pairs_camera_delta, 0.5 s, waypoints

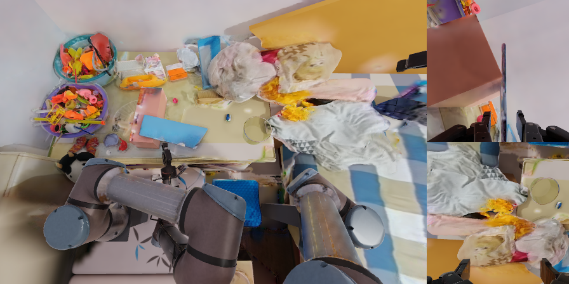R 482 -181 402, -1 -20 98, -100 4 0, 87. L -254 20 887, -21 -96 20, 40 -27 -88, 36. Camera 942, 1 -32 -95

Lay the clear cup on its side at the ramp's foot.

L: position x=+1 y=-1 z=-12 rotation rx=+0.0 ry=-0.1 rz=+0.0 grip=+17
